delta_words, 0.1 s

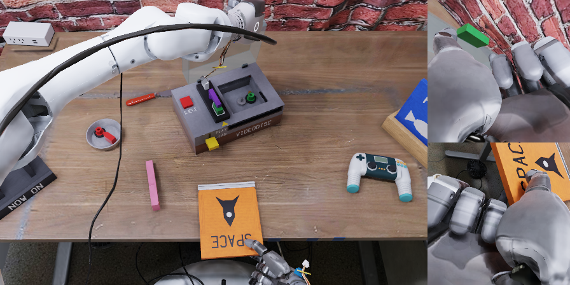R 80 876 252, -82 13 55, -5 -99 16, 37, tips -62 -141 235, -59 -187 235, -28 -145 134, -8 -148 133, 10 -153 129. L 30 594 714, -41 32 85, 90 0 43, 61, tips -75 131 220, -75 204 220, -32 146 134, -10 144 129, 6 152 117. Camera 880, 0 85 53, 100 0 0

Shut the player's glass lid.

R right 0 tipaway 0 open 2i500500500m500500500r500500500 L left 8 down 5 away 14 tipaway 0 open 2t500501500r500500500
